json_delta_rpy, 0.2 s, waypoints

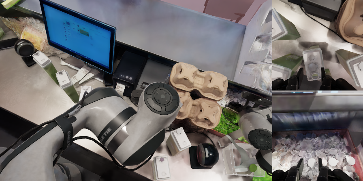R 616 -286 72, 69 -5 -72, -5 -100 1, 34. L 281 60 234, 7 5 -100, 39 -92 -2, 40. Camera 105 27 906, 41 18 -89, 41 -91 0

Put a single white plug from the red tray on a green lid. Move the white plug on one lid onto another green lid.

{"right": {"position": {"x": 3.2, "y": -1.9, "z": 2.6}, "rotation": {"roll": 0.8, "pitch": -0.3, "yaw": 1.0}}, "left": {"position": {"x": 2.8, "y": 1.7, "z": -5.8}, "rotation": {"roll": -0.3, "pitch": -1.5, "yaw": 1.0}}}
